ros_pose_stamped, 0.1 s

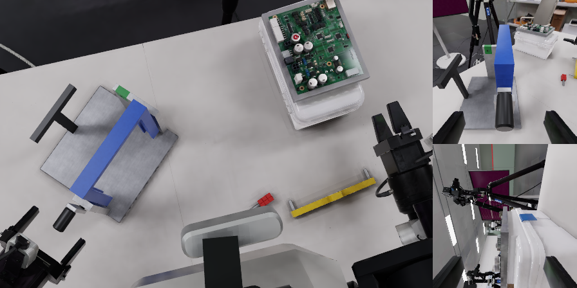R 282 -385 144, 100 10 0, 0 0 -100, 88. L 205 261 223, 64 -68 -37, -73 -69 0, 88. Camera 124 -9 1177, 17 -4 -98, -23 -97 0
right_pose: {position: {x: 0.2818, y: -0.3855, z: 0.1435}, orientation: {x: -0.523, y: 0.476, z: -0.475, w: 0.523}}
right_gripper: {position: 0.0878}
left_pose: {position: {x: 0.2047, y: 0.2614, z: 0.2227}, orientation: {x: 0.759, y: -0.327, z: 0.517, w: 0.223}}
left_gripper: {position: 0.0878}

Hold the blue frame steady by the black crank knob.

right_pose: {position: {x: 0.2939, y: -0.3844, z: 0.1438}, orientation: {x: -0.522, y: 0.477, z: -0.475, w: 0.524}}
right_gripper: {position: 0.0470}
left_pose: {position: {x: 0.2066, y: 0.2595, z: 0.2215}, orientation: {x: 0.759, y: -0.327, z: 0.517, w: 0.223}}
left_gripper: {position: 0.0479}
